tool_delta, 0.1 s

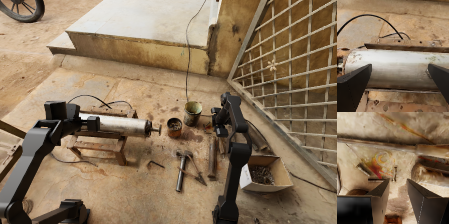R 281 798 509, -15 99 0, 1 1 -100, 26. L -365 590 420, 3 66 75, 100 0 -4, 86. Camera 863, 1 78 62, 100 -1 0

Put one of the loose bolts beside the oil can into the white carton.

R484494511499498493499 L500500500
